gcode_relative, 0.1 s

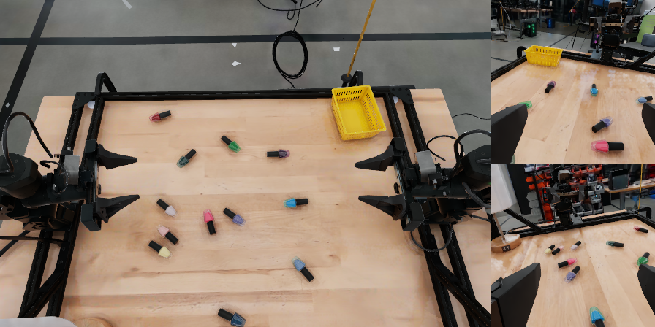R 15 -223 195, 9 99 -11, 98 -10 -14, 68. L 36 233 179, 19 -97 -12, -97 -20 10, 80. Camera -197 13 742, 42 -1 -91, -2 -100 0

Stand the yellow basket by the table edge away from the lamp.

T1 G91 G1 X20.0 Y-1.2 Z-7.6 A-5.9 B3.1 C-5.8 S51.2
